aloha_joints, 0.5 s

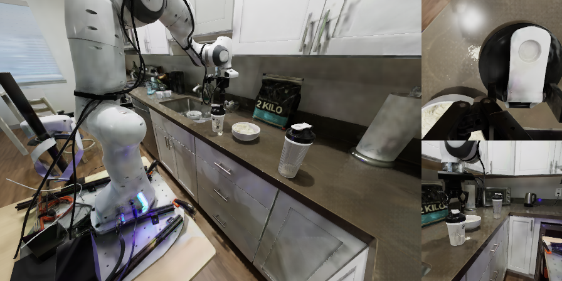R joints 18 11 -6 -109 1 120 56, 593 129 356, 0 0 -100, 69 72 0, 56. Camera -26 -493 628, 56 65 -51, 76 -65 1
[0.306, 0.193, -0.099, -1.898, 0.023, 2.099, 0.983, 0.64]

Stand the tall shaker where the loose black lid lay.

[0.302, 0.170, -0.101, -1.831, 0.014, 2.002, 0.982, 0.75]
